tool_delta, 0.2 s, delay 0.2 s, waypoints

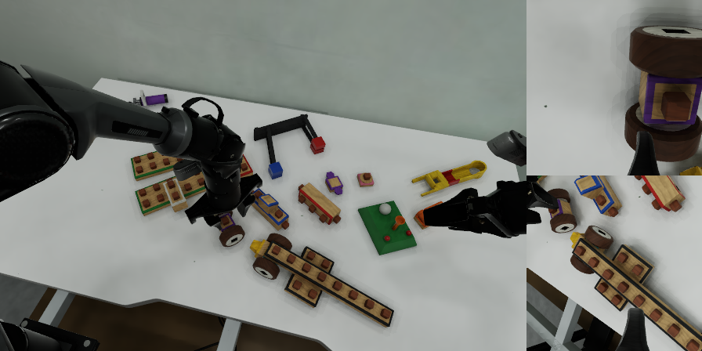R 263 419 218, -58 77 26, 81 56 18, 61. L -67 565 298, 2 100 -1, 84 -1 54, 45. Camera 643, 0 82 57, 100 0 0

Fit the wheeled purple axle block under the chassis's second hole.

R500499500501500499501 L512493510501502505501
